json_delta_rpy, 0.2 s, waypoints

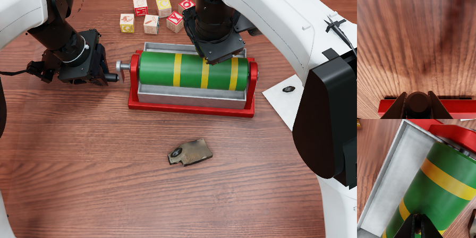R 398 -58 131, 11 -3 -99, -91 -41 -8, 6. L 406 154 39, -2 -37 -93, 100 -9 2, 18. Camera -2 2 715, 42 0 -91, 0 -100 0

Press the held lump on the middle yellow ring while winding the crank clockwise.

{"right": {"position": {"x": -2.9, "y": 2.9, "z": 2.8}, "rotation": {"roll": 1.1, "pitch": -0.1, "yaw": -0.1}, "grip": 0.00}, "left": {"position": {"x": 7.6, "y": -1.1, "z": -6.9}, "rotation": {"roll": 0.0, "pitch": 1.6, "yaw": 0.0}, "grip": 0.14}}
